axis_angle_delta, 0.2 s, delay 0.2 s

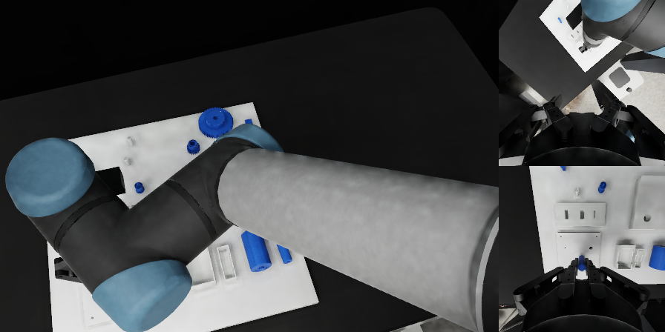R 420 110 65, 0 0 -100, -5 -100 0, 15. L 326 249 324, 1 1 -100, -69 -73 -2, 85. Camera 149 6 757, 48 -16 -86, -30 -95 1

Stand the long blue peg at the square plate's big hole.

right position: -0.1 0.2 -0.4; rotation: 0.03 0.26 0.97 0.2; gripper: 0.0
left position: 0.0 0.0 0.0
